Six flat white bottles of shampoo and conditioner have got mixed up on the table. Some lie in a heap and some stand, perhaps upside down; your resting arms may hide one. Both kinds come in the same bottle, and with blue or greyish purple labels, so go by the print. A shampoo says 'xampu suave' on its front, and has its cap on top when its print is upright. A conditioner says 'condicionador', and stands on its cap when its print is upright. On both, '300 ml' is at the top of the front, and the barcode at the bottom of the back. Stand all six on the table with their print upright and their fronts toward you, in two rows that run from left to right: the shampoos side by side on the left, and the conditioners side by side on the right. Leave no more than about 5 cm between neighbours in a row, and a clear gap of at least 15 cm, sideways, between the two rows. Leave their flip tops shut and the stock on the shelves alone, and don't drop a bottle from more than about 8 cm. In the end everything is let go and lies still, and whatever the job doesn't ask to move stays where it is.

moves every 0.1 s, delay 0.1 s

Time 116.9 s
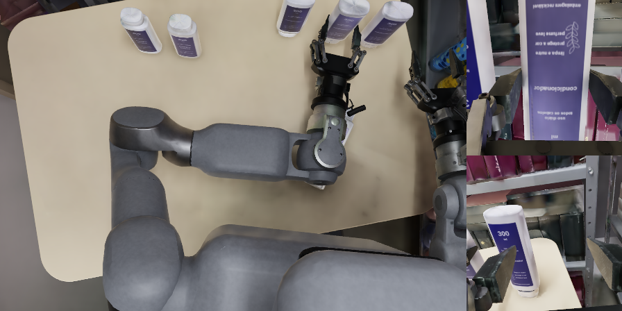C586 R602716316494524597600504505073e606718154 L562727338520515597402497520058e457717271

L498519506497495500490
L500517503
L501513502e502512482
L502509500e502514478
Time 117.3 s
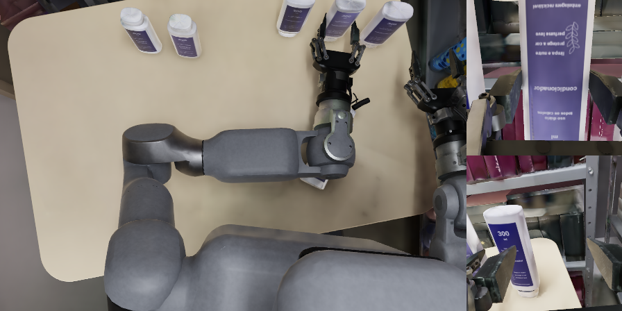C586 R602716316494524597600504505073e606718154 L562733341514517597401497515058e462723264

L500505500
hold
L501497501
L502497501
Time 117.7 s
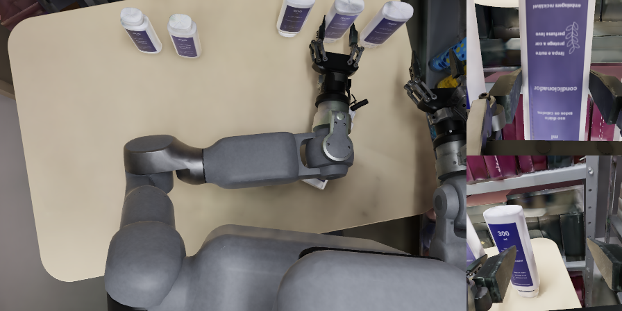C586 R602716316494524597600504505073e606718154 L562735341514518597401498514058e462726259

L502497500
L501498500
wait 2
L500499500500500500516
L500499500500500500516
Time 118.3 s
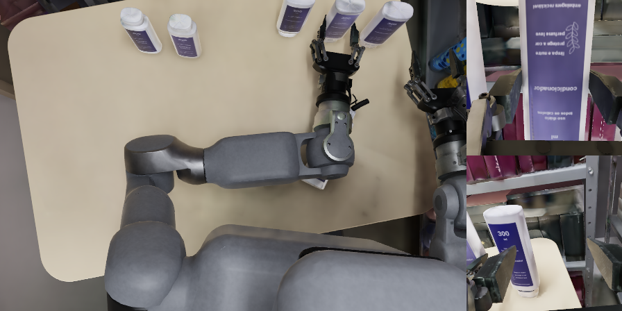C586 R602716316494524597600504505073e606718154 L562735341514518597401498515059e462726259

L500499500500500500514
L500502500499500500506
L499503500
L499502500
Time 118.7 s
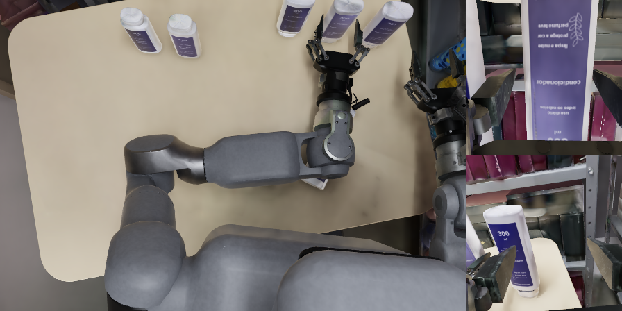C586 R602716316494524597600504505073e606718154 L562734341514517598401498515073e462726259

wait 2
L499500490
L497497481
L496499472498505500500e484509476
L494501470495510500500e471507472
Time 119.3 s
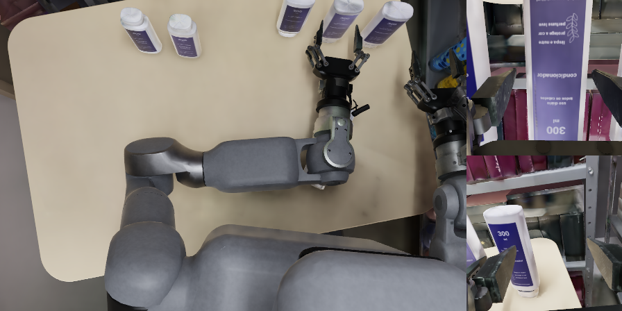C586 R602716316494524597600504505073e606718154 L562733336515518597401498516073e460726257

L490507473489515500500
L491505477487519500500
L491501481486519501500
L494500481484518503500
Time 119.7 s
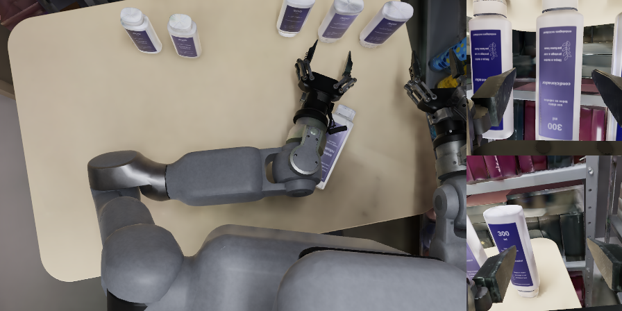C586 R602716316494524597600504505073e606718154 L559738325536534587408501539073e443724252

L494497482484517504507e468479507
L494496483484516504507
L495497484483513505506
L495496485484512506500
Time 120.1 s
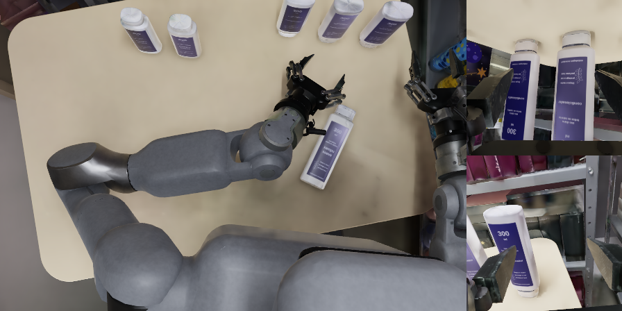C586 R602716316494524597600504505073e606718154 L557741315552558562420508559078e431715255

L496496486484510506500e493471533
L495497489485508507500e495467539
L495497490487507509500
L496500488486506509500
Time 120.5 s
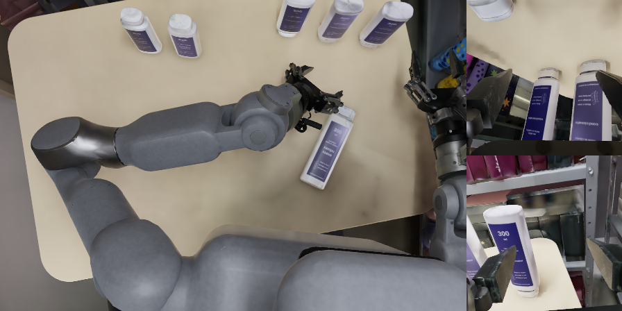C586 R602716316494524597600504505073e606718154 L556741307553576536428518568080e429705267

L500498486486505508500e509462541
L498499488487504510500e512459541
L499500484486503512500
L500501482486501513500
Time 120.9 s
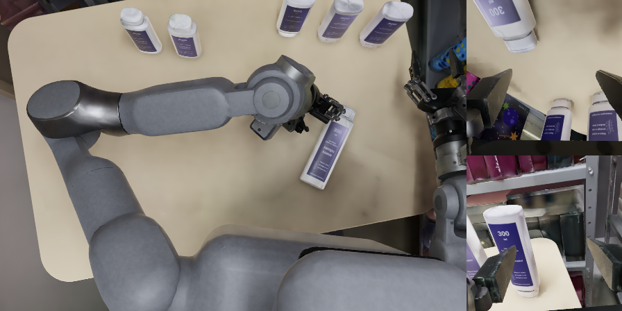C586 R602716316494524597600504505073e606718154 L555741299546587516431524569080e432694280

L502502479487498515500e535458538
L502503474486497518500e542452538
L501504472489494520500
L502506470491491521500
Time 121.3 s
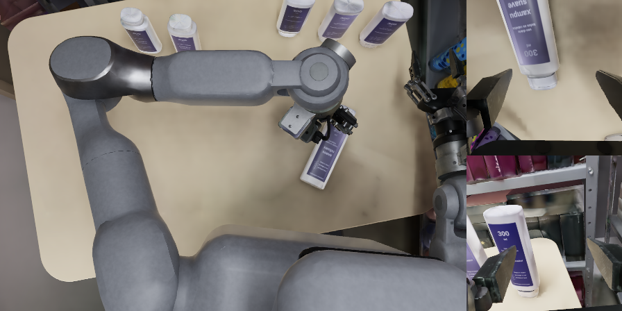C586 R602716316494524597600504505073e606718154 L555742285523597493424522561080e449677295

L503508468493491519500e552468519
L503507475495490516500e547464514
L501506483498492512500
L502505488499494510500
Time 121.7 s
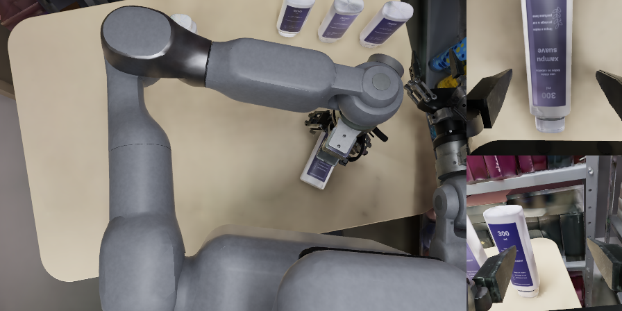C586 R602716316494524597600504505073e606718154 L557744272500599484413508548080e469666302

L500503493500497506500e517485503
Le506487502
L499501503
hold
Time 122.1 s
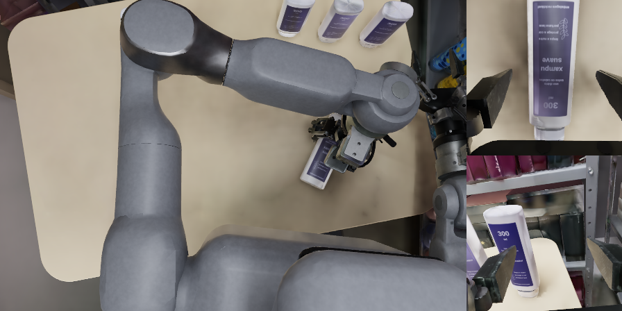C586 R602716316494524597600504505073e606718154 L557745269494598484411502545080e475662303

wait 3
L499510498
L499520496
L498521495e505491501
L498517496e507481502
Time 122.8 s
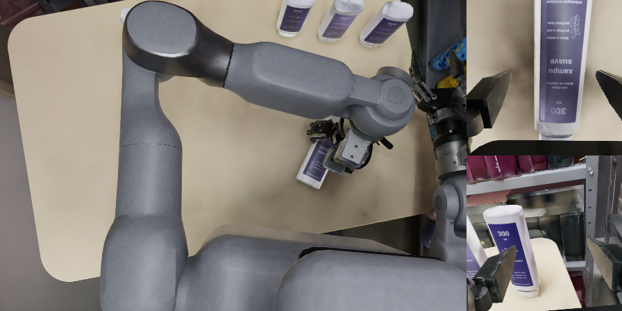C586 R602716316494524597600504505073e606718154 L557749269494599484411502545080e475664303

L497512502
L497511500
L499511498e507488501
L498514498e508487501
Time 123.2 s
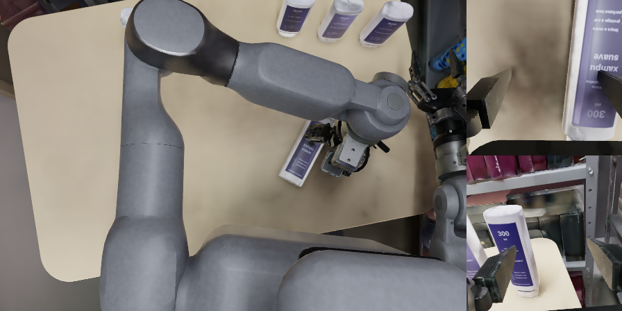C586 R602716316494524597600504505073e606718154 L557753268494598484411502545082e477659303

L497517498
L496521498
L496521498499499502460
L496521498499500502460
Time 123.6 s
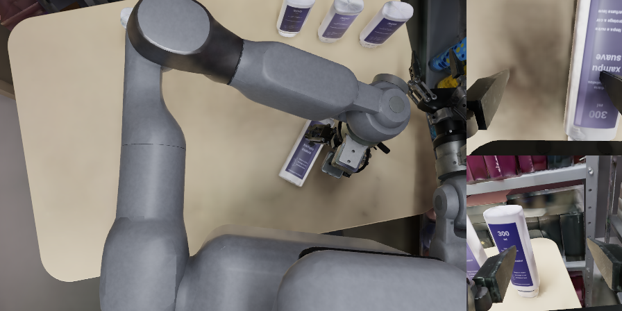C586 R602716316494524597600504505073e606718154 L557753267495599484411502545083e478654304

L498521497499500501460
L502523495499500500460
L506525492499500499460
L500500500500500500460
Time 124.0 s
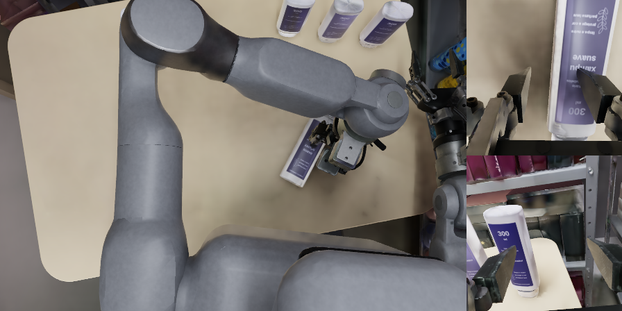C586 R602716316494524597600504505073e606718154 L554752269492599485410500544039e477653304

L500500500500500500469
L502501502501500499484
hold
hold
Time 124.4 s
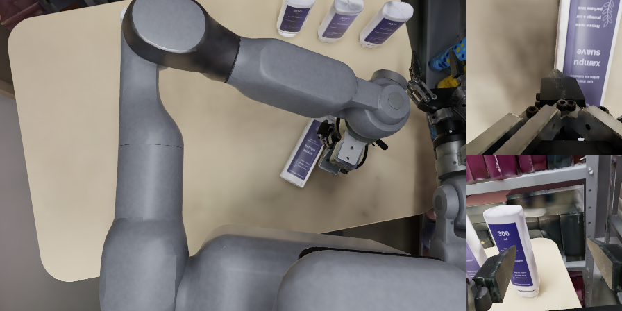C586 R602716316494524597600504505073e606718154 L555752269493599485410500544000e477653304

hold
L500492501500500500540
L501484502500500500540
L492481504500502499540e492473500
L482483505499503499540e482469499
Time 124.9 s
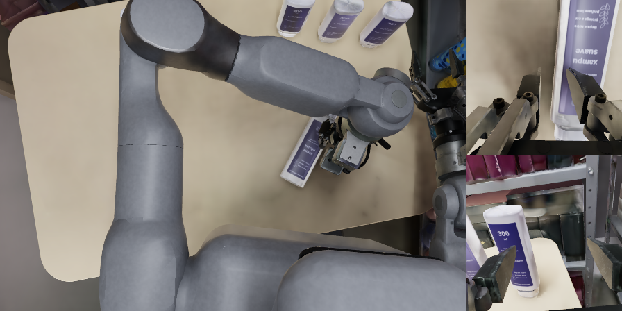C586 R602716316494524597600504505073e606718154 L555748269493599485411501545032e476650304

L475492505500503500540
L477501501499503500531
L486503498499503500516
L496501499500501500506e499493499
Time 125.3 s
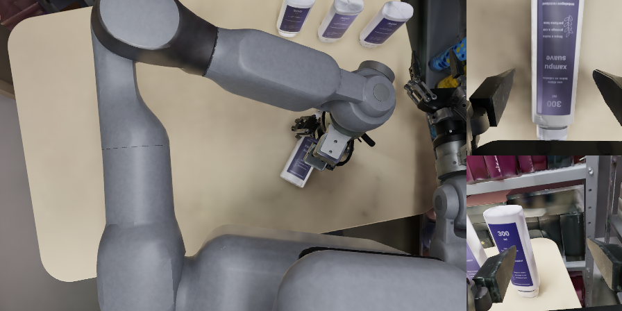C586 R602716316494524597600504505073e606718154 L547745271493599484413502548077e470644303

Le503492500
hold
hold
hold
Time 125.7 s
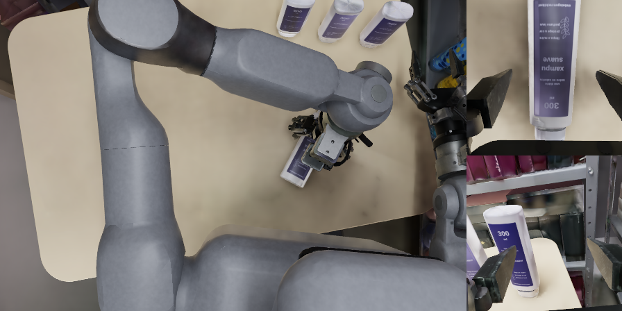C586 R602716316494524597600504505073e606718154 L547746271493599484413502549080e470642303

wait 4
L497507496496500503500
L496515492492500506500
L496519494494499506500
L497518496496499504500e512505501
L496514497498500502500e508501500
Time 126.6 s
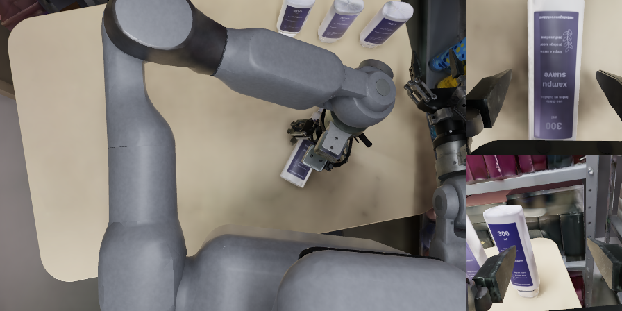C586 R602716316494524597600504505073e606718154 L545751267487596476413501549080e473645304

L497512500
L498511499
L499511497
L499511498
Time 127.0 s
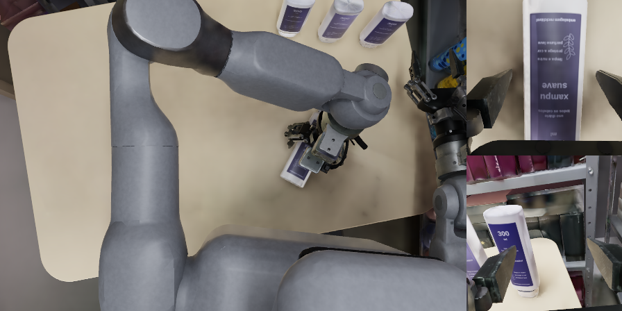C586 R602716316494524597600504505073e606718154 L544755266486596475413500549080e475646304

L499511498
L499507499501499500460
L500503500501500500460
L501500500500500500460
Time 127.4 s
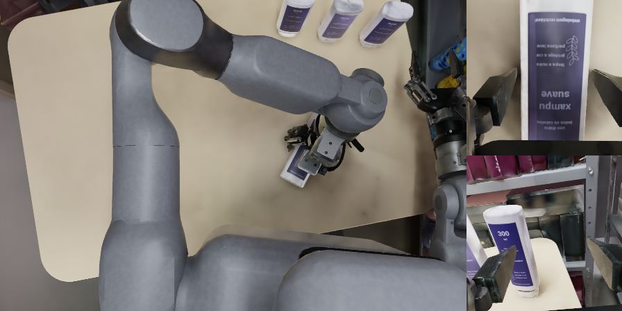C586 R602716316494524597600504505073e606718154 L544759266486596476413500549065e475649304

L500500501500500500460
L500500501500500500460
L500500501500500500460
hold
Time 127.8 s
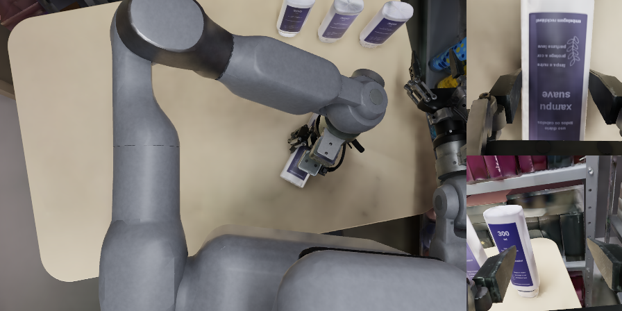C586 R602716316494524597600504505073e606718154 L544759265486596476413500549058e475648304

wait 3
L500491500
L500482500
L498468508503499496490
L493459516505498493490
L484456530510495487490
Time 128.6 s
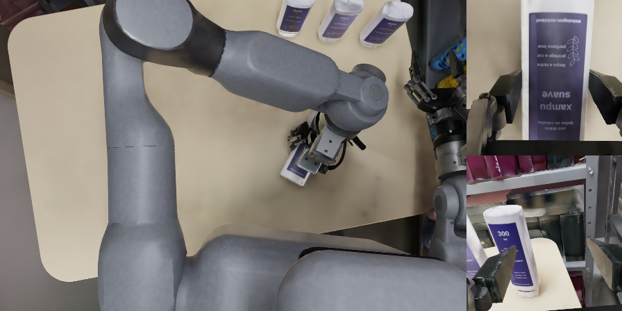C586 R602716316494524597600504505073e606718154 L543750268489597478412501548058e469643303

L478457539514494482490
L472458542516493482490
L473458539516493483490
L475461536515493485490
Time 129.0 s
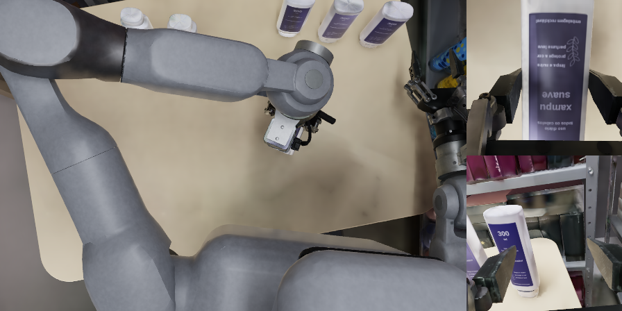C586 R602716316494524597600504505073e606718154 L533734285513599498409513540058e439634294

L477465533514493487490
L483472525511495490490
L486477520509496492490e465510470
L494487510505498495490e482508484
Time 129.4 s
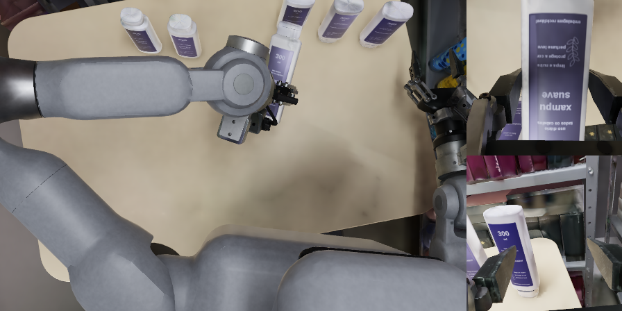C586 R602716316494524597600504505073e606718154 L524721299528594517409521535058e416633279

L499495502
L502498499
L502498500
L502498500
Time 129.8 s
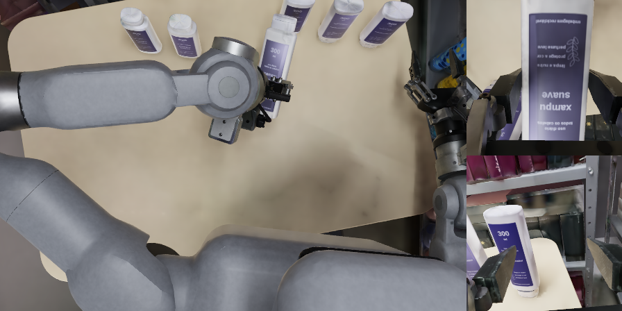C586 R602716316494524597600504505073e606718154 L523719300531593520409523534058e412635275

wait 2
L502499500e500501500
L505498500501501499490e500505501
L509497500502502497490e499510501
L513494500502503496490e498516501
L516492500502503494490e497521501
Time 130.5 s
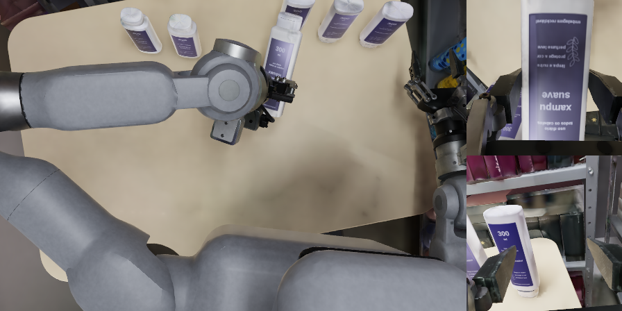C586 R602716316494524597600504505073e606718154 L526718301534592522410525536058e412638276

L518489503503503493490e497526500
L519486503503503492490e496530499
L519483506504503491490e496533497
L516481509505501490490e495535494
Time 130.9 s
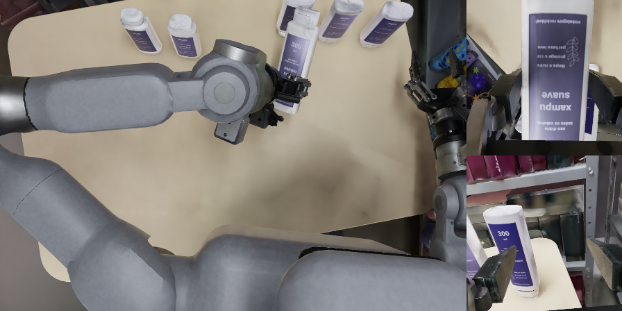C586 R602716316494524597600504505073e606718154 L534713302544586524415532542058e411649276

L512480512506500490490e494537491
L508479515507499490490e494539488
L502478519507497490490e494539484
L494478523507495490490e493539480
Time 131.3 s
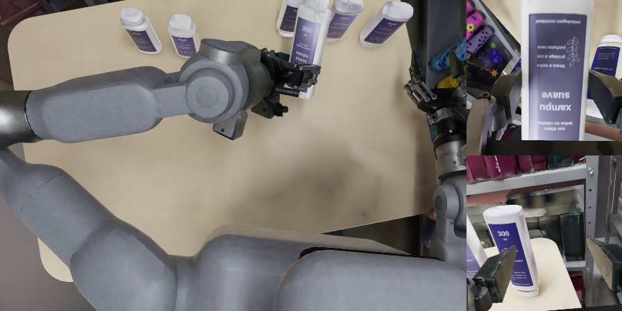C586 R602716316494524597600504505073e606718154 L539704308556576532420540545058e409663272

L487478527507493491490e493537477
L480480529508491493490e494534475
L472482530508490495490e494532473
L464485530508489496490e493529469
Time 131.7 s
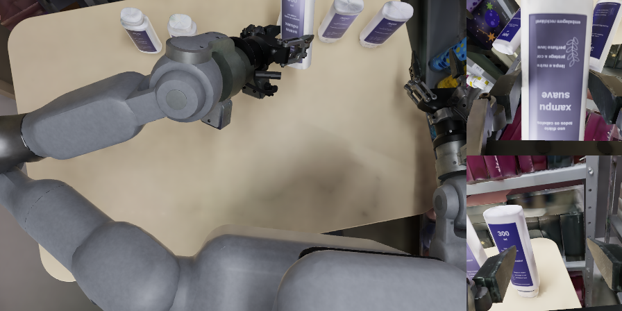C586 R602716316494524597600504505073e606718154 L533695320560565547420543542058e406677263

L457488530508487497490e492526466
L452491528507487499490e492522466
L448493525507487501490e493518467
L444493523507487502490e493514466
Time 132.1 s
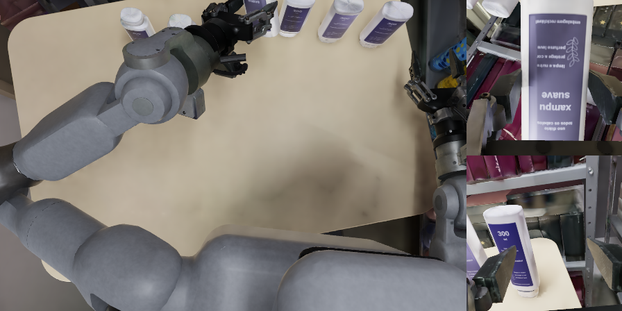C586 R602716316494524597600504505073e606718154 L515690333552557564415541532058e403687251

L444495518506487503490e493511468
L445495516506487504490e494508470
L448496512505488505490e495505473
L451497508504490506490e495503475
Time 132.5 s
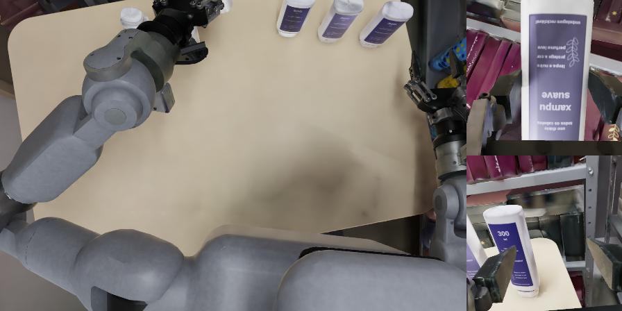C586 R602716316494524597600504505073e606718154 L492687341536552577408535520058e400691238

L456497506504491506490e496501478
L463497504503492505490e496500481
L471498502502494504490e497499485
L478497501502496503490e498499489
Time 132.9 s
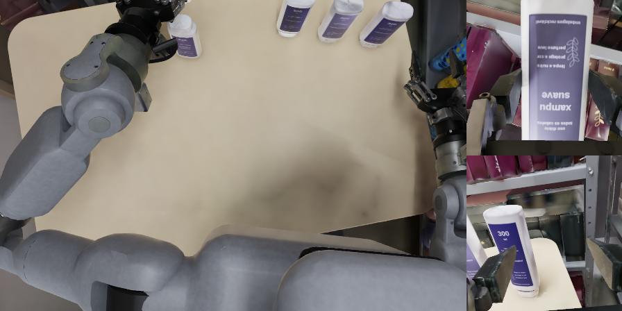C586 R602716316494524597600504505073e606718154 L476686343523550583404527510058e399692230

L487499500501497502490e499500493
L495499500e499500498
hold
hold
